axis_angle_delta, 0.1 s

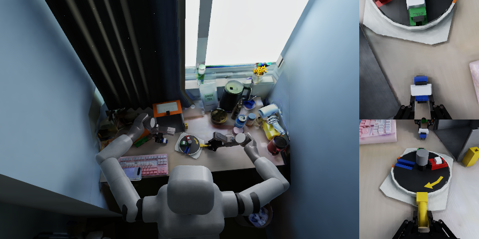R 429 -161 20, 13 80 -58, 99 -15 0, 16. L 490 152 26, -7 -24 -97, -97 26 1, 23. Camera -105 27 1335, 50 -1 -87, -5 -100 -2

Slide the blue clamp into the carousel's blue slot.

right position: 0.0 0.0 0.0; rotation: -0.51 0.85 0.11 0.1; gripper: 0.0
left position: -2.1 -2.6 2.2; rotation: -0.19 -0.05 0.98 7.4; gripper: 1.2
